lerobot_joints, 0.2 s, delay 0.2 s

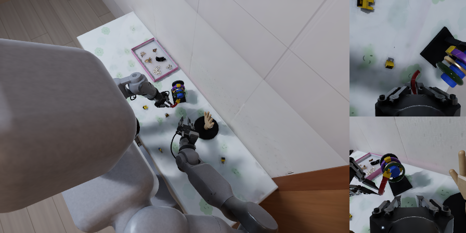R joints -3 56 -87 107 78 14 29, 378 123 116, 49 72 -49, 70 -66 -28, 29. L joints 83 -55 -31 -121 -145 -29 -62, 355 234 94, 42 -25 -87, 88 33 33, 9. Camera 107 -174 1105, 21 31 -93, 83 -56 0
{"right_j1.pos": -2.8, "right_j2.pos": 55.8, "right_j3.pos": -86.9, "right_j4.pos": 106.9, "right_j5.pos": 78.2, "right_j6.pos": 13.8, "right_j7.pos": 28.6, "right_grip.pos": 33, "left_j1.pos": 83.2, "left_j2.pos": -55.3, "left_j3.pos": -31.1, "left_j4.pos": -121.4, "left_j5.pos": -145.2, "left_j6.pos": -28.7, "left_j7.pos": -62.0, "left_grip.pos": 11}

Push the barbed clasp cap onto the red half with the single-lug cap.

{"right_j1.pos": 19.8, "right_j2.pos": 44.0, "right_j3.pos": -106.7, "right_j4.pos": 104.9, "right_j5.pos": 79.6, "right_j6.pos": 1.5, "right_j7.pos": 13.6, "right_grip.pos": 33, "left_j1.pos": 83.2, "left_j2.pos": -55.3, "left_j3.pos": -31.1, "left_j4.pos": -121.4, "left_j5.pos": -145.2, "left_j6.pos": -28.7, "left_j7.pos": -62.0, "left_grip.pos": 0}
